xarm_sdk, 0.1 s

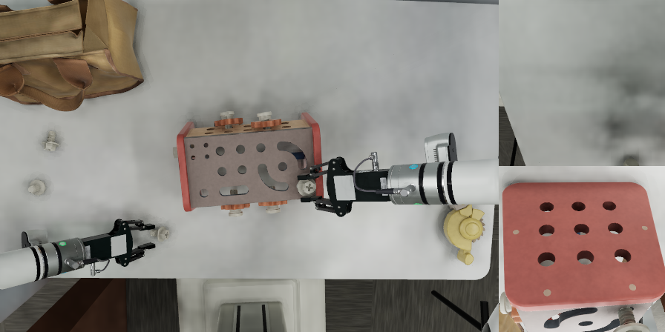R 367 -93 192, -14 78 -60, -99 -15 3, 31. L 237 216 38, -1 -70 -72, 100 -1 -1, 35. Camera 489 4 858, -13 0 -99, 0 -100 0
right.set_servo_cartesian([366.6, -92.9, 192.0, 176.8, 52.7, -83.8])
right.set_gripper_position(425)
left.set_servo_cartesian([236.7, 215.5, 38.4, -179.5, 44.3, 89.9])
left.set_gripper_position(475)

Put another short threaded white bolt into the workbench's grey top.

right.set_servo_cartesian([364.6, -89.2, 190.8, 177.6, 49.1, -82.6])
right.set_gripper_position(241)
left.set_servo_cartesian([236.7, 215.8, 38.6, -179.5, 44.4, 90.0])
left.set_gripper_position(487)
